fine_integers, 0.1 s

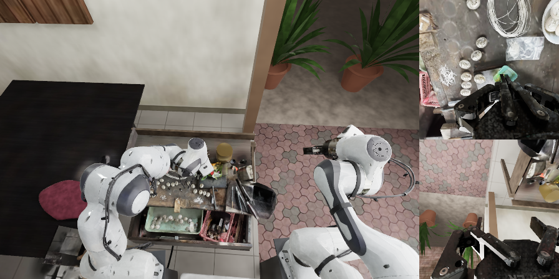R 349 -429 406, 49 1 -87, 0 100 1, 88. L 437 65 54, 0 -1 -100, 96 -27 1, 5. Camera -85 38 1240, 54 -3 -84, -9 -100 -2
34927,-42879,40567,108,26244,170,8780,43704,6480,5373,25001,18896,-4,454

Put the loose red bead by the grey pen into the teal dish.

34927,-42879,40567,108,26244,170,8780,44401,6422,4890,25030,18849,-9,46
